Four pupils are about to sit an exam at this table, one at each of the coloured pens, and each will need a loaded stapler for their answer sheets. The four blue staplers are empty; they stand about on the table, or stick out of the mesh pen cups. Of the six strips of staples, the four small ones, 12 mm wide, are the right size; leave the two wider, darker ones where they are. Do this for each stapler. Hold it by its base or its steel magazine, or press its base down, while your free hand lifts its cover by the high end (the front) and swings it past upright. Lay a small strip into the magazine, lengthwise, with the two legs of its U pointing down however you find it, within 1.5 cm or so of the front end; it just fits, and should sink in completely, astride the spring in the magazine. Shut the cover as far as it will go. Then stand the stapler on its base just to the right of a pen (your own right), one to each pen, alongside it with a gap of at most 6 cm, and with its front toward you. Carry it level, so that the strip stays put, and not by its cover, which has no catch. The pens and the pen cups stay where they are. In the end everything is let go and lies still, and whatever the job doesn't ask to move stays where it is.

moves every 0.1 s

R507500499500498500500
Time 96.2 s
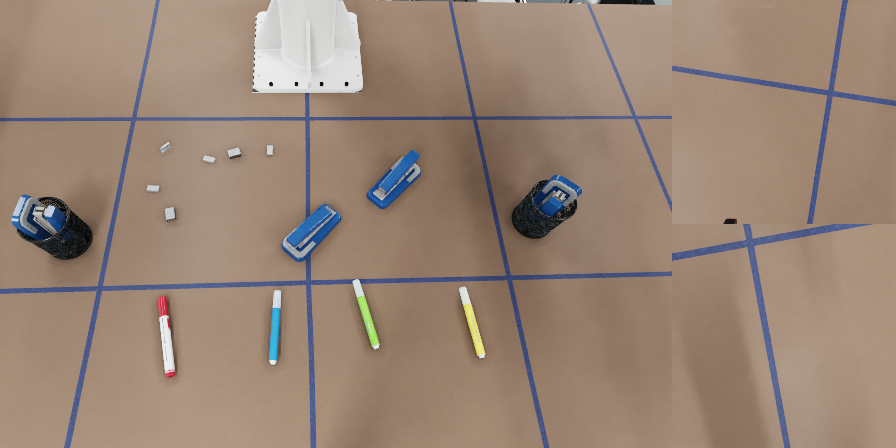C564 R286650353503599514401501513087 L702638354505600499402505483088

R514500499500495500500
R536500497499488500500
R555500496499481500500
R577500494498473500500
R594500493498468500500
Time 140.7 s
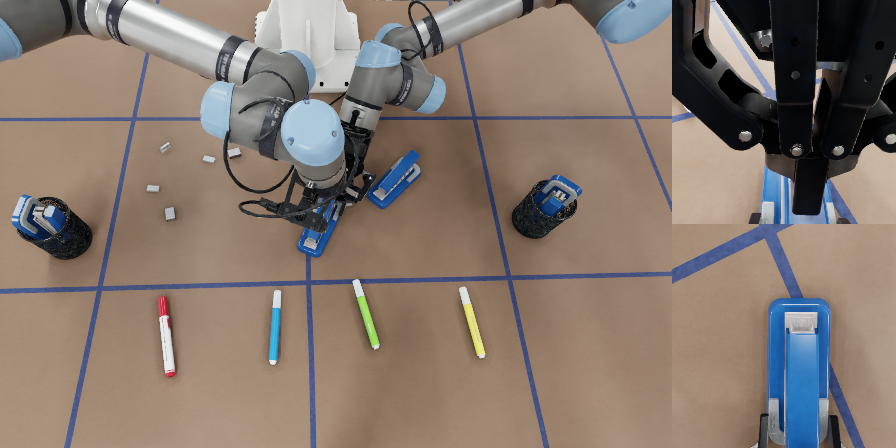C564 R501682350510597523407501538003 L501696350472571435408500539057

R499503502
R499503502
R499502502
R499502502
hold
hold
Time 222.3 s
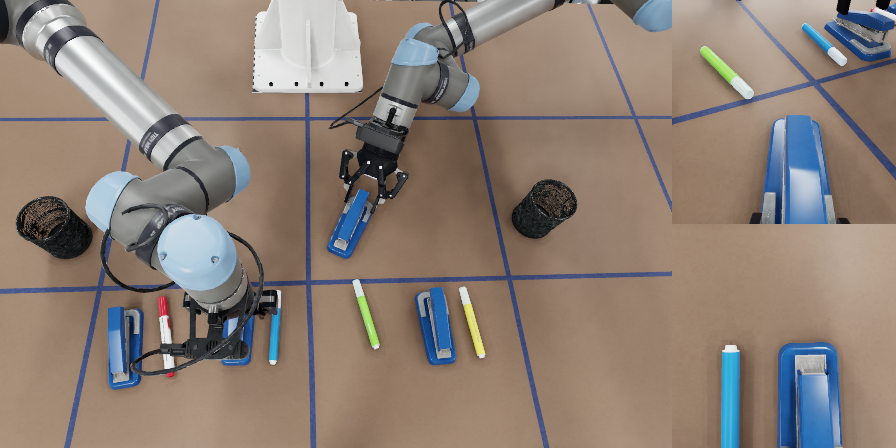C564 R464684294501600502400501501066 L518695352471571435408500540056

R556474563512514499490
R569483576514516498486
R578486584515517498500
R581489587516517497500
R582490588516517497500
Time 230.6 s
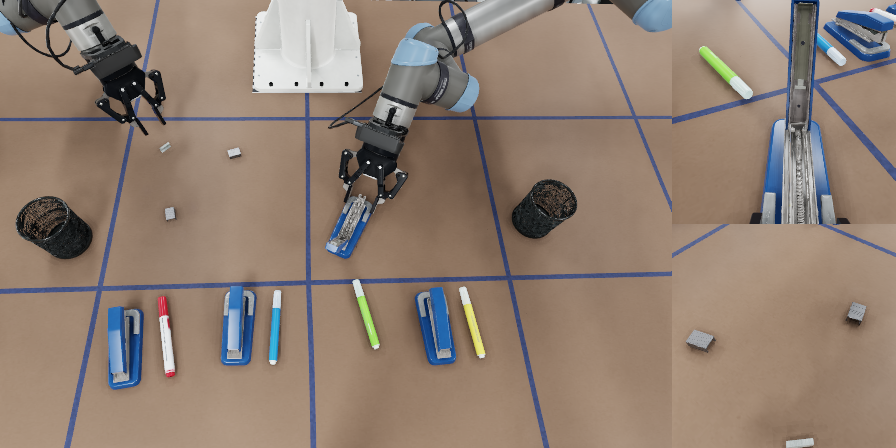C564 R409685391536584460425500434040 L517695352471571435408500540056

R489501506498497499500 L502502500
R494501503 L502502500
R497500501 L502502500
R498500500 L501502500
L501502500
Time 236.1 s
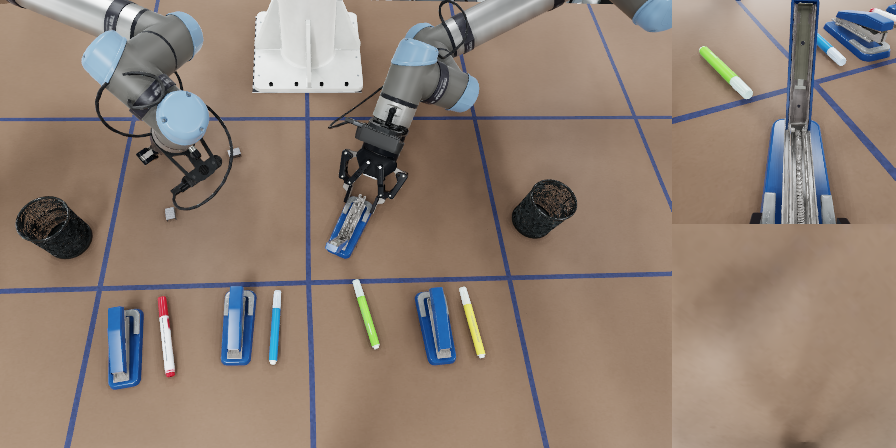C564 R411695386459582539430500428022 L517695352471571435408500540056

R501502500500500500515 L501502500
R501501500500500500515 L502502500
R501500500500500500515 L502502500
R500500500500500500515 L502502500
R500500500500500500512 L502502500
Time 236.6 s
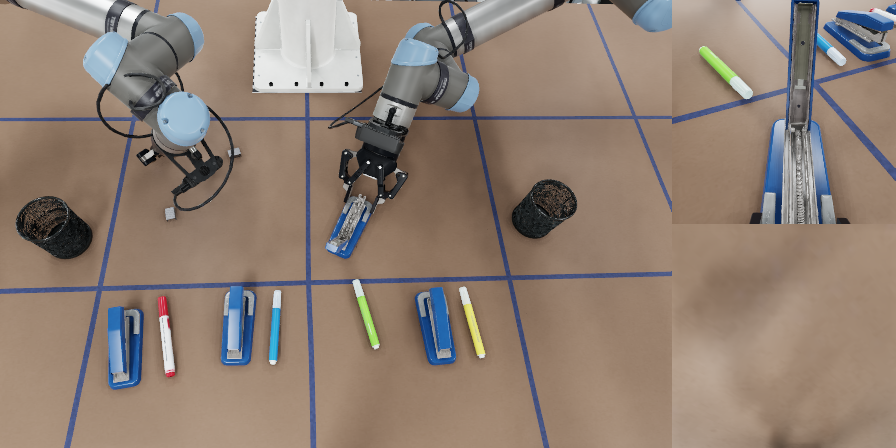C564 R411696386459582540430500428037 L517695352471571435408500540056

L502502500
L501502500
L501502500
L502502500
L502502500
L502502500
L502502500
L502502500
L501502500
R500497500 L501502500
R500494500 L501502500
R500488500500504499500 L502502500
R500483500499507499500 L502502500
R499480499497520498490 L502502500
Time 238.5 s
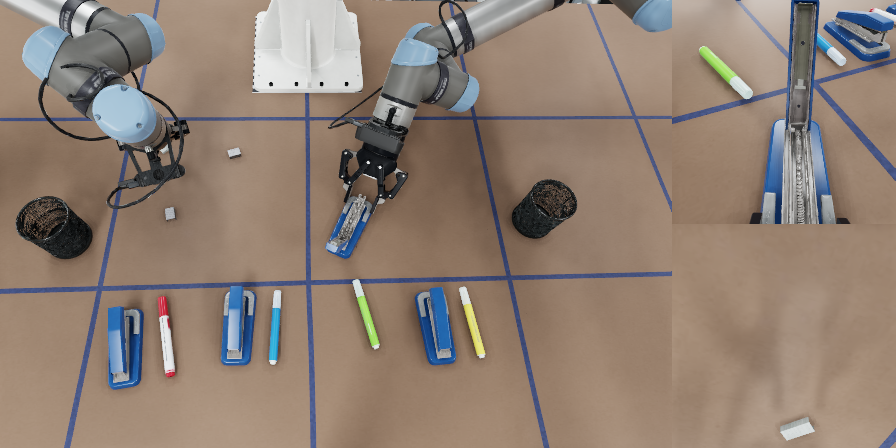C564 R411690386486587547404499473027 L517695352471571435408500540056

R497492498489574499500 L501502500
R497493498489576500500 L502502500
R497493498489573502500 L502502500
R497494497490570502500 L502502500
R497494498492560502500 L502502500
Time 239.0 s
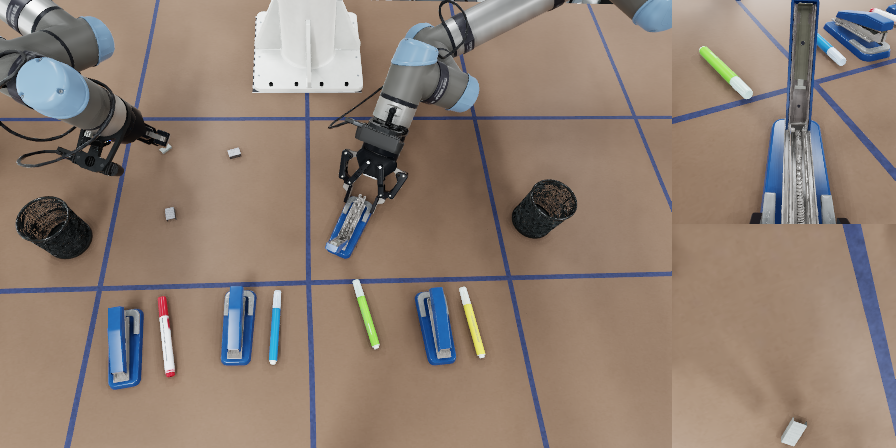C564 R410689385514592536408499539027 L517695352471571435408500540056

R498495499494549502500 L502502500
R499496499496534501500 L502502500
R500497499498521501500 L501502500
R500498500499511500500 L501502500
R500498500499505500500 L502502500
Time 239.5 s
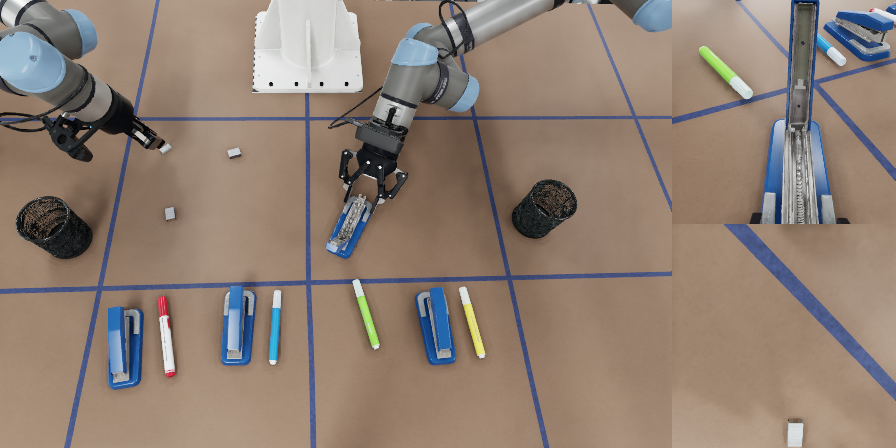C564 R410688385523594525427500568027 L517695352471571435408500540056

L502502500
L502502500
L502502500
L502502500
L501502500
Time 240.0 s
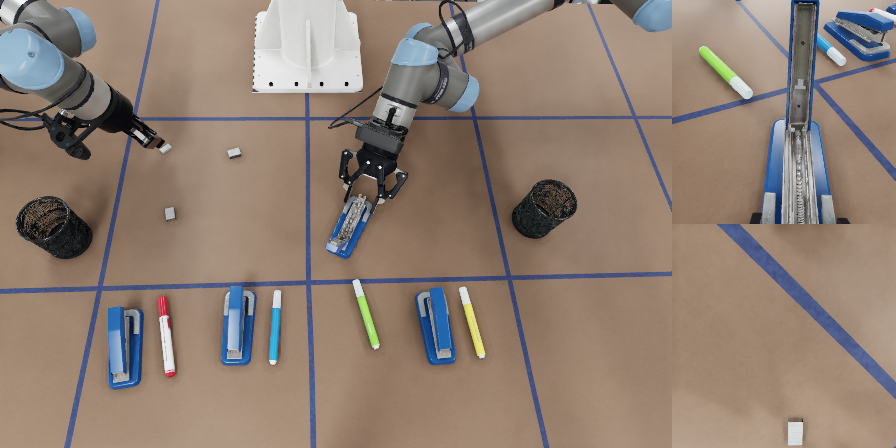C564 R410688385524594524428501570027 L517695352471571435408500540056

L501502500
L502502500
R501504501 L502502500
R502508501 L502502500
R504516503 L502502500
R506522504 L502502500
R506523505 L502502500
R506522505 L501502500
R505518504 L501502500
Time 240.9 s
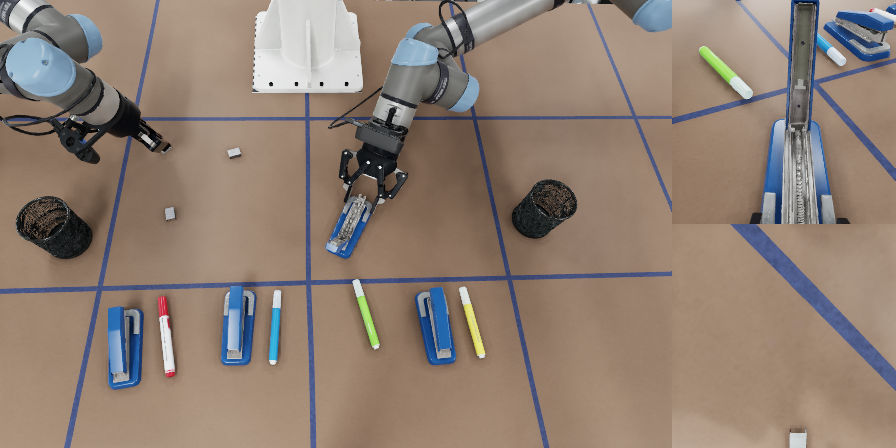C564 R412693386524594524428501569027 L517695352471571435408500540056

R504513503 L502502500
R503509501 L502502500
R502505500 L502502500
R501503500 L502502500
R500502500 L502502500
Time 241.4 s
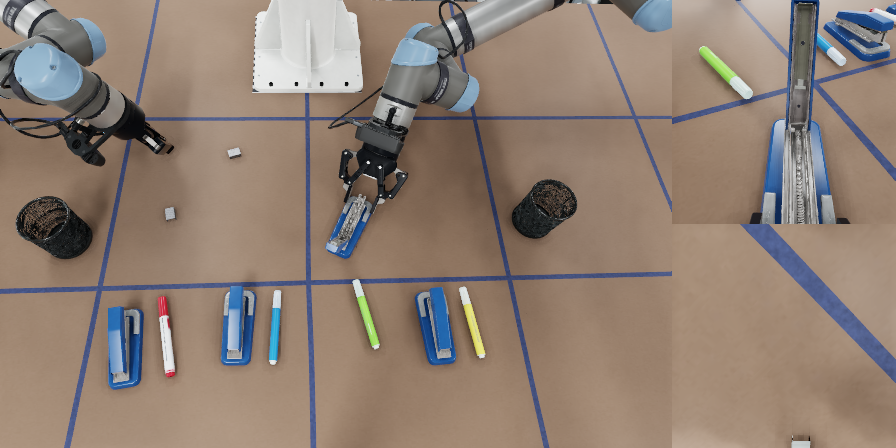C564 R412695387524594524428501569027 L517695352471571435408500540056

L501502500
L501502500
L501502500
L502502500
L502502500
L502502500
R500500500500499500472 L502502500
R500499500500499500472 L502502500
R500500500500499500472 L502502500
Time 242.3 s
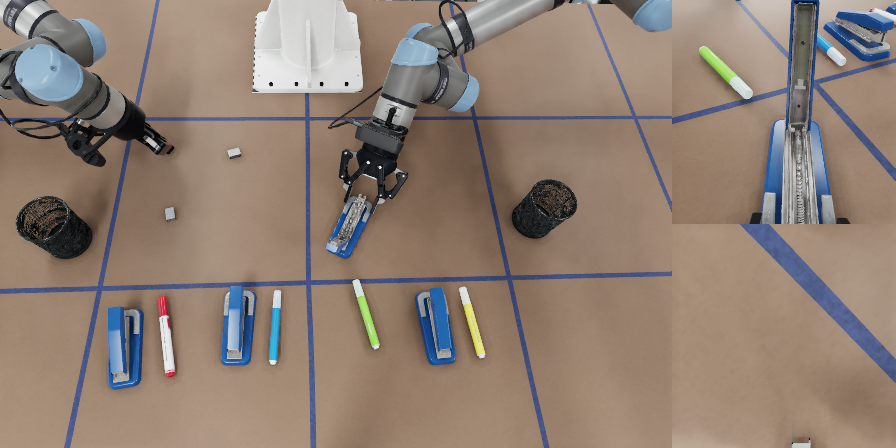C564 R412696387524594524428501569021 L517695352471571435408500540056

L501502500
R500500500500500500486 L501502500
R500499500500500500489 L501502500
R500499499500500500489 L502502500
R500499499500500500489 L502502500
R500499499 L502502500
R501499499 L502502500
L502502500
L502502500
L501502500
L501502500
L502502500
R500497500 L502502500
R500494500 L502502500
R508487497500499499490 L502502500
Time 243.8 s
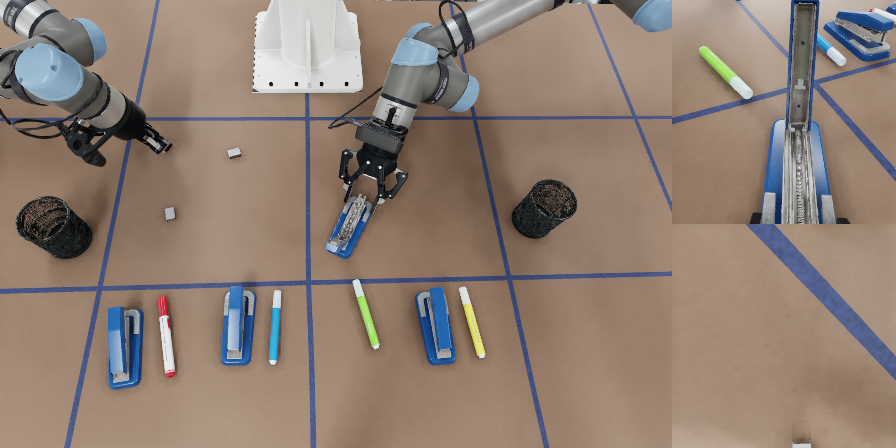C564 R413695387524594524427501569010 L517695352471571435408500540056

R516481495 L502502500
R536479488498496498490 L501502500
R555478481497495496490 L501502500
R576481474496492495490 L501502500
R592484468495491493490 L502502500
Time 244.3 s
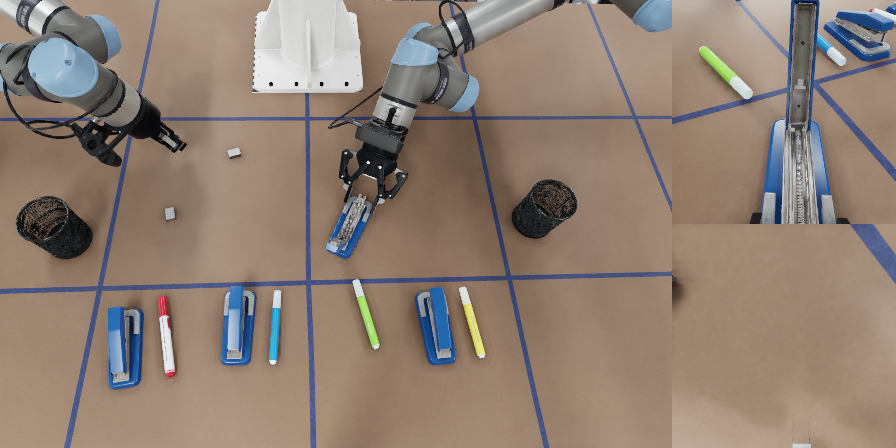C564 R422690383525594524425503566010 L517695352471571435408500540056

R601487465495490493490 L502502500
R606489463495490492490 L502502500
R608490462495490492490 L502502500
R608490462496490492490 L502502500
R610490462496489492490 L502502500
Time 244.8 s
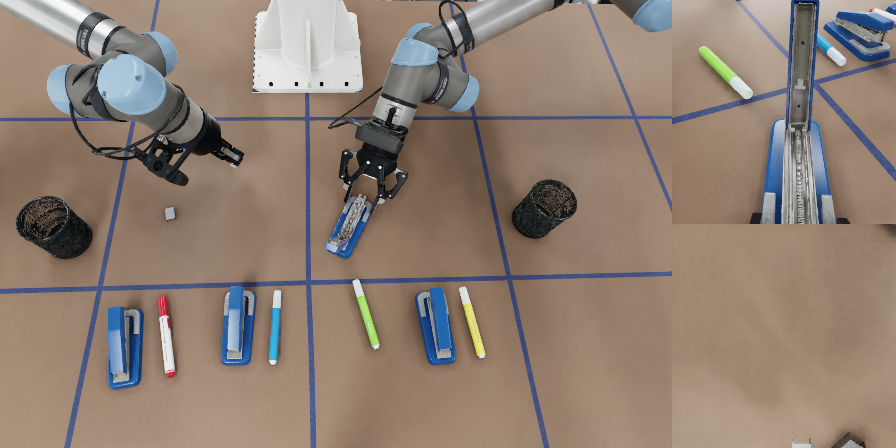C564 R457686371531593522419514557010 L517695352471571435408500540056

R611490462496489492490 L501502500
R611489462496489492490 L501502500
R611489462496489491490 L501502500
R610490462497489491490 L502502500
R610490462497490491490 L502502500
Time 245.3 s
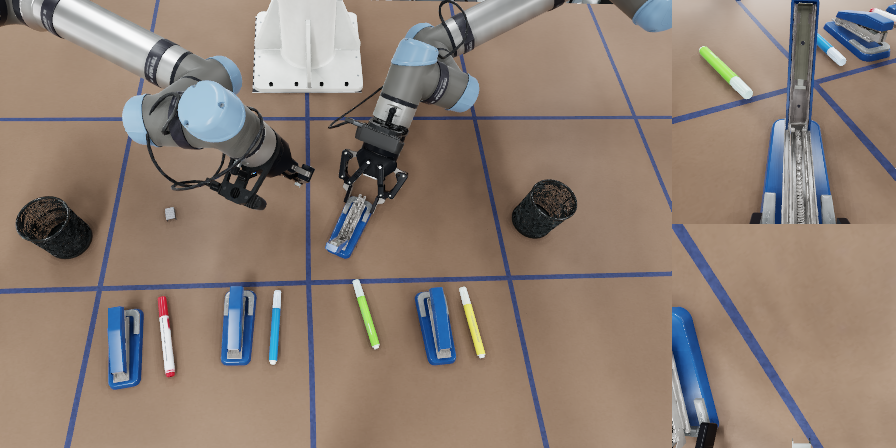C564 R490683360537590522415523547010 L517695352471571435408500540056

R598496466498491492490 L502502500
R585501470498492493490 L502502500
R562507479499494495490 L502502500
R543512485499496496490 L502502500
R526512491499497498490 L501502500
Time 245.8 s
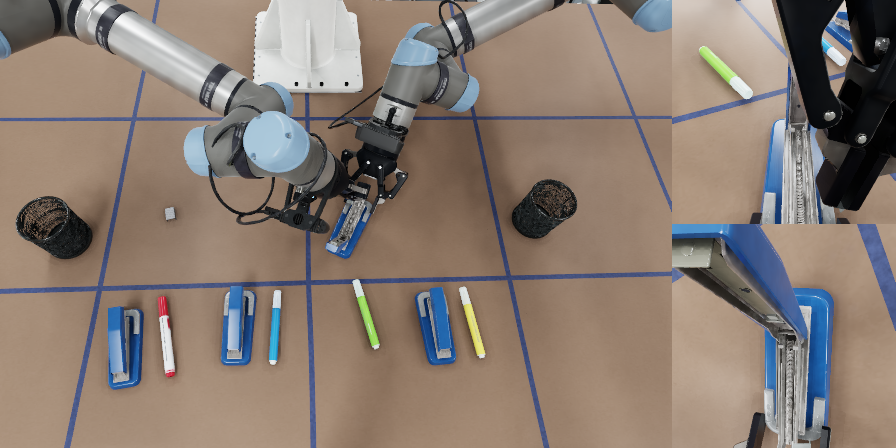C564 R513683351541588523413530540010 L517695352471571435408500540056

R514511496 L501502500
R507508499 L501502500
R504506501 L502502500
R502504501 L502502500
R501503502 L502502500
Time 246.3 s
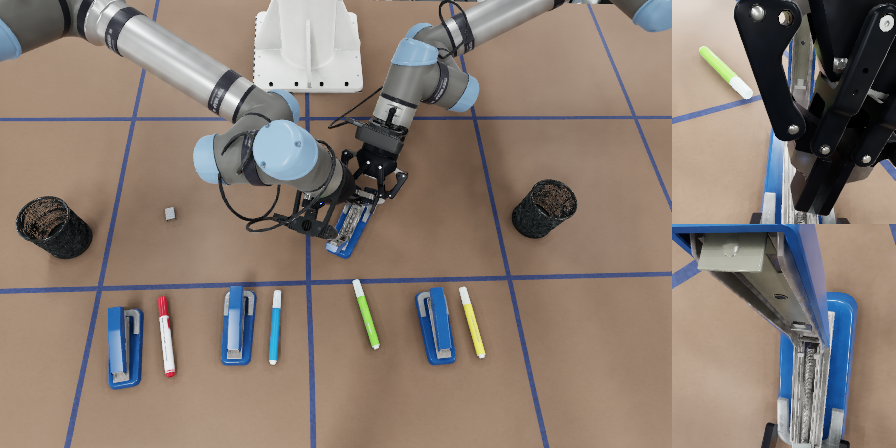C564 R516685350541588523413531539010 L517695352471571435408500540056

R501502502 L502502500
L502502500
L502502500
L502502500
L501502500
L501502500
R500501500 L502502500
R500503500500501500490 L502502500
R500504500 L502502500
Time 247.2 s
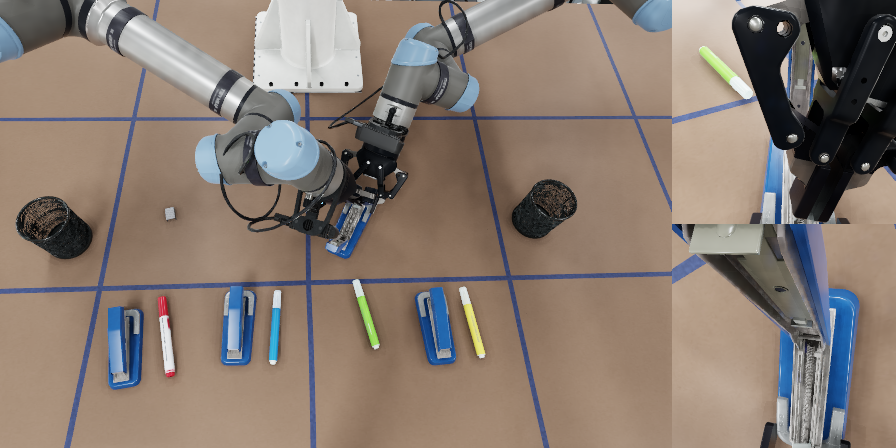C564 R516686351541588523413531538010 L517695352471571435408500540056

R500505500 L502502500
R500504500 L502502500
R500503500 L502502500
R499502500 L501502500
L501502500
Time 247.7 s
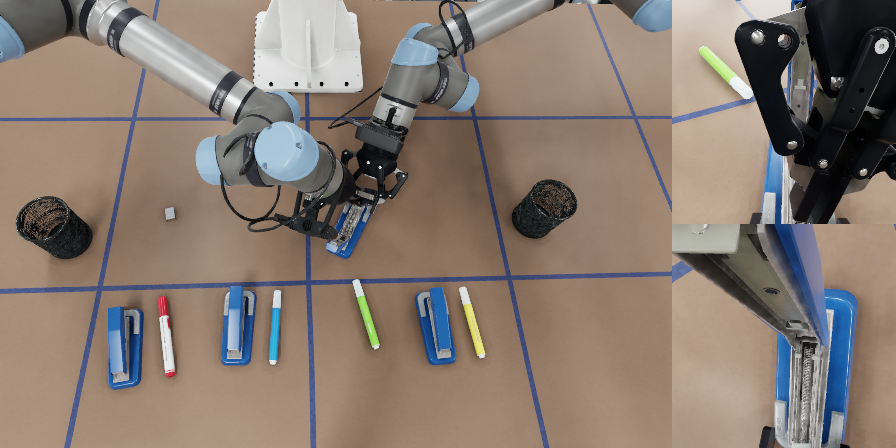C564 R516687351541588523413531539010 L517695352471571435408500540056

R498501501 L501502500
R498501501 L502502500
R498501501503500505490 L502502500
R498501500505500511490 L502502500
R499501500507500516490 L502502500
R499502499509500519490 L502502500
R499502499510500521490 L502502500
R499501499510500522490 L502502500
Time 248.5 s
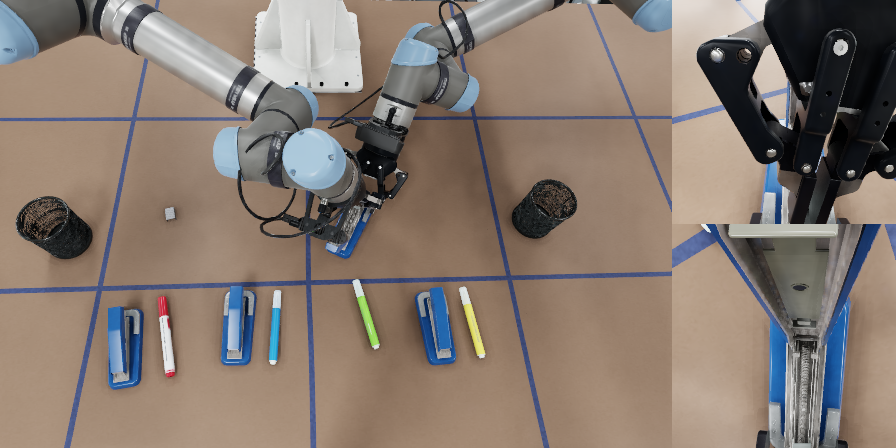C564 R517688351530591528410517540010 L517695352471571435408500540056

R498501499508500517490 L501502500
R498500499506500512490 L501502500
R498499499503500507490 L501502500
R498499499502501504490 L502502500
R498500498 L502502500
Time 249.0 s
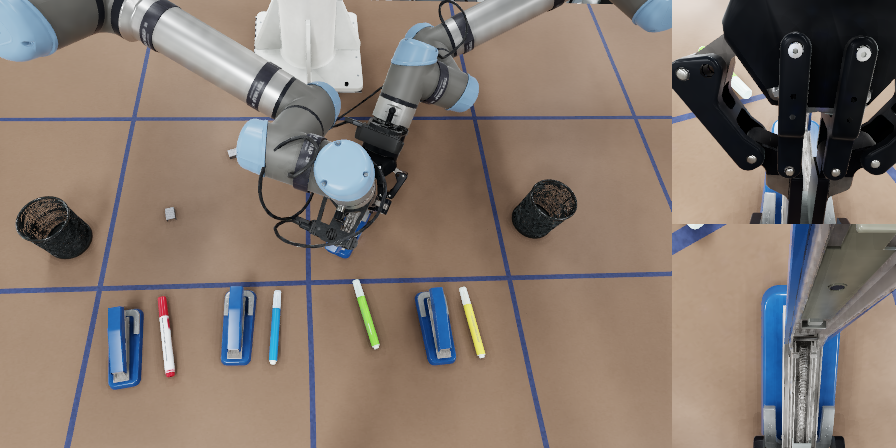C564 R517688351516592534409501541010 L517695352471571435408499540056

R498500498 L502502500
R498500498 L502502500
R498500498 L502502500
R498500498 L502502500
R499500498500500500514 L502502500
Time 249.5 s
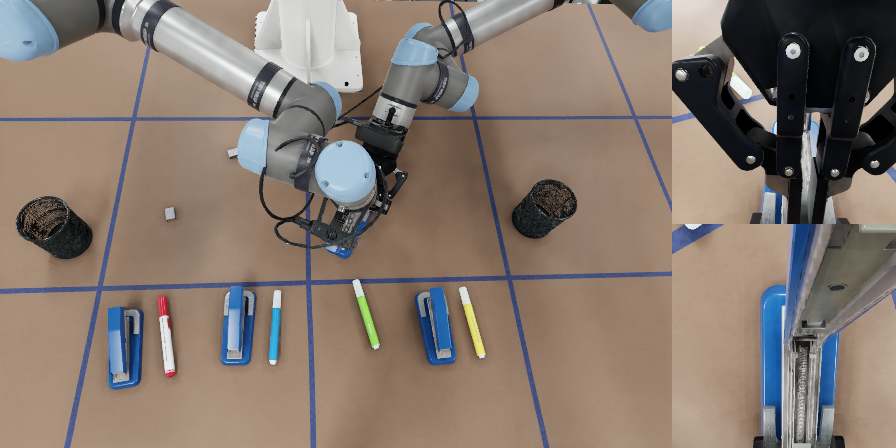C564 R517688351516592535409500541010 L517695352471571435408499540056

R499500498500500500513 L502502500
R499500498500500500513 L502502500
R499499498500500500513 L502502500
R499499498500500500507 L502502500
R499499498 L502502500
